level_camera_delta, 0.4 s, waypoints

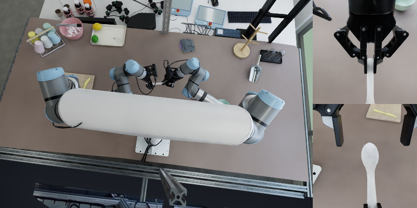R 69 1380 548, -61 79 -9, -14 1 99, 16. L -9 1320 538, 42 91 6, 14 0 -99, 87. Camera 1624, 1 96 27, 100 -1 0

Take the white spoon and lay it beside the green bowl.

R637584563501513497484 L500500500500500500501
